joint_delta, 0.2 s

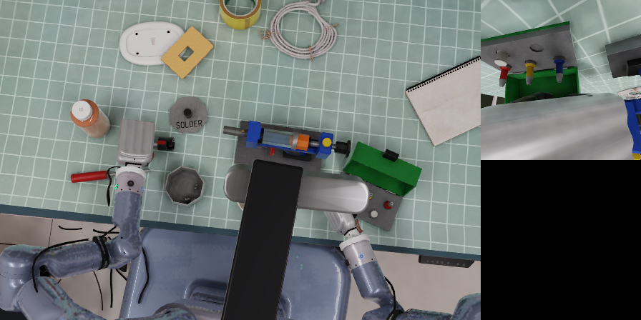R joints 19 -93 1 -92 -86 68 -113, 360 -214 76, 68 -40 -62, 51 86 0, 20, tips -12 74 144, -28 109 141, -27 76 81, -46 82 80, -64 89 75. L joints -21 -106 -22 -86 49 65 68, 403 251 18, 20 -25 -95, 98 8 18, 25, tips 13 72 142, 28 113 140, 26 80 79, 43 82 74, 61 89 69. Camera 141 7 1386, 18 2 -98, 13 -99 0

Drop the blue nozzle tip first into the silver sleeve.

R499498499502498503498506t500501500i500499500 L500500500500500500500475i500500500
